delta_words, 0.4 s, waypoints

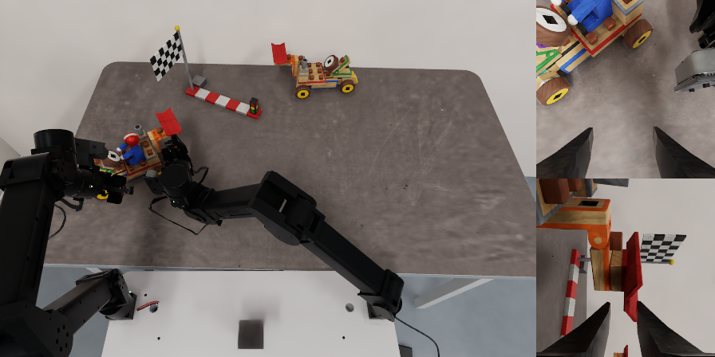R -241 701 542, -25 2 97, -2 -100 2, 19. L -356 666 374, 8 90 43, 98 0 -19, 43. Camera 836, 1 86 52, 100 -1 0

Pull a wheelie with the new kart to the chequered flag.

R right 131 up 66 away 82 tipnear 11 cw 6 tipleft 4 close 1 L left 17 down 24 away 15 tipaway 3 ccw 8 tipleft 2 open 1
